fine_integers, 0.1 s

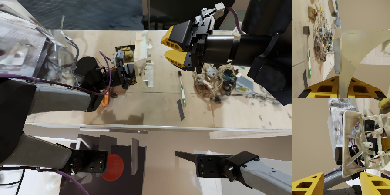R 293 -30 306, 34 89 -31, -4 -31 -95, 38. L 324 43 145, 34 -94 -7, -2 -8 100, 5. Camera 67 11 548, 36 3 -93, 3 -100 -2
29312,-2957,30613,-18769,2728,-2979,3848,32395,4315,14526,16309,2452,3019,462

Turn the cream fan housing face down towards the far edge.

30802,-438,30109,-18868,2820,-2523,3840,32397,4313,14554,16293,2452,3020,0
